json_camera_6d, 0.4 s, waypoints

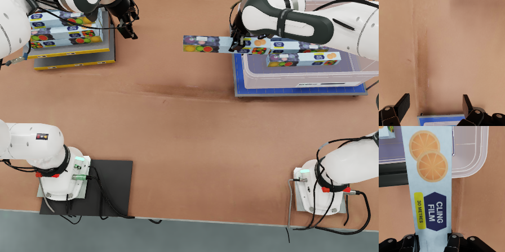R 161 -310 1017, -23 35 91, -3 93 -37, 37. L -195 -358 977, 27 27 93, 2 -96 27, 80. Camera 1142, 0 -33 -94
{"right": {"position": [0.161, -0.310, 1.017], "rotation": [0.973, 0.108, 0.203, -0.027, 0.929, -0.369], "gripper": 0.037}, "left": {"position": [-0.195, -0.358, 0.977], "rotation": [-0.964, 0.054, 0.261, 0.020, -0.962, 0.273], "gripper": 0.080}}

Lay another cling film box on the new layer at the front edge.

{"right": {"position": [0.075, -0.325, 1.020], "rotation": [0.970, 0.108, 0.216, -0.031, 0.943, -0.330], "gripper": 0.000}, "left": {"position": [-0.106, -0.353, 0.974], "rotation": [-0.966, 0.058, 0.252, 0.027, -0.947, 0.320], "gripper": 0.080}}
